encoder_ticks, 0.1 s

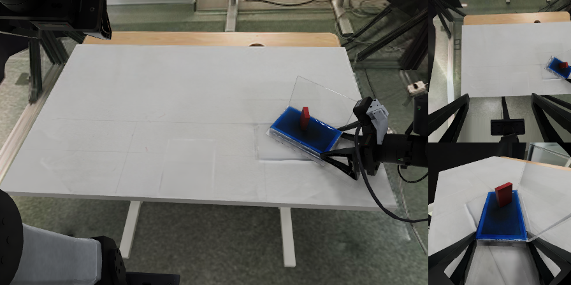R joints 19 107 27 45 -38 -15, 315 -95 22, 42 79 -46, 85 -52 -12, 85. L joints 12 77 99 -83 6 12, 278 351 314, 49 -1 -87, -3 -100 0, 98. Camera -80 126 546, 59 6 -80, 6 -100 -3
2262,3267,2353,2562,1620,1872,85,2181,2924,3173,1099,2116,2181,98

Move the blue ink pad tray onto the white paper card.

2262,3268,2353,2565,1620,1872,81,2181,2924,3173,1099,2116,2181,98
